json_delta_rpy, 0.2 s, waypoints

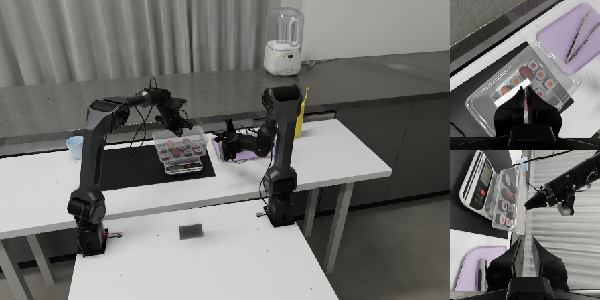R 317 -149 140, 78 60 -17, 13 11 99, 17. L 395 -11 127, 37 -28 -88, -62 -79 -1, 3. Camera -830 65 785, 84 -18 -52, -21 -98 0

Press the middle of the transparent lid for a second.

{"right": {"position": {"x": -0.1, "y": 0.0, "z": -0.2}, "grip": 0.17}, "left": {"position": {"x": 1.0, "y": -1.3, "z": -8.0}, "rotation": {"roll": -0.2, "pitch": 0.0, "yaw": 0.0}}}
